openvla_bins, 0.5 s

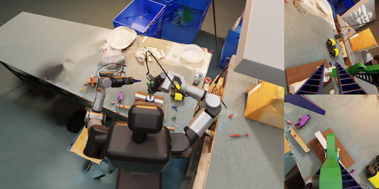R 72 -38 1170, -34 9 94, 76 -56 33, 14. L -23 -107 1207, 86 -12 51, 51 -2 -86, 28. Camera 1221, 1 -49 -87

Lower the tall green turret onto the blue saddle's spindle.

128 131 133 128 128 128 0 128 128 128 128 128 128 71
